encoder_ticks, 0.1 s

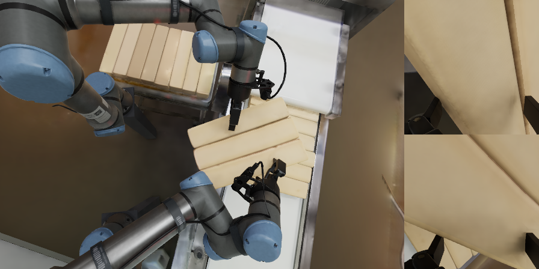R joints -64 -95 -107 -31 104 -110, 605 -91 310, 42 47 -78, 50 59 63, 88. L joints -82 -95 -96 -91 54 28, 506 87 298, -9 -60 -79, -27 -75 60, 88. Camera 343 -76 969, 7 19 -98, 99 -9 6
1316,963,835,1691,3236,797,88,1114,971,954,1009,2667,2371,88

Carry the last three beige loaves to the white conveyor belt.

1299,962,829,1697,3244,793,87,1094,948,973,1016,2662,2367,88
